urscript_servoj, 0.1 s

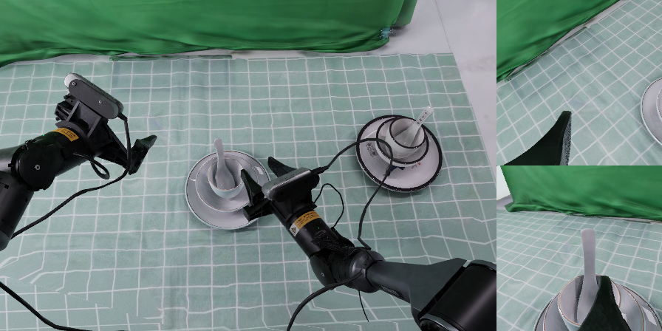R joints 40 96 -28 7 -56 3, 334 -51 145, 83 51 -23, 49 -86 -13, 51. L joints -12 76 -62 -23 32 44, 371 174 249, 68 -36 -64, -58 -80 -16, 98. Camera -12 -10 885, 43 -3 -90, -1 -100 2
servoj([0.6968, 1.6777, -0.4892, 0.1250, -0.9735, 0.0541]) # right
rq_move(123) # right
servoj([-0.2126, 1.3275, -1.0792, -0.4087, 0.5588, 0.7719]) # left
rq_move(2) # left

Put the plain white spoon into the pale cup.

servoj([0.6266, 1.5498, -0.3953, 0.1633, -0.9285, 0.0364]) # right
rq_move(80) # right
rq_move(0) # left
